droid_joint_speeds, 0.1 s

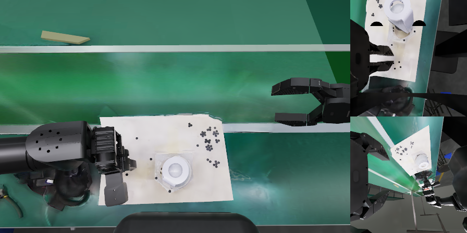R joints 23 -81 -26 -98 -13 -65 51, 370 -246 303, 23 83 -50, 27 44 86, 108. L joints -97 65 -112 -145 -15 1 -81, 234 170 90, 2 0 -100, -15 99 0, 20. Camera 153 2 762, 37 0 -93, 0 -100 0

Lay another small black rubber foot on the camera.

[0.00, 0.00, 0.00, 0.00, 0.00, 0.00, 0.00, 0.00, 0.48, 0.14, 0.12, 0.17, -0.38, -0.18, 0.07, 0.82]
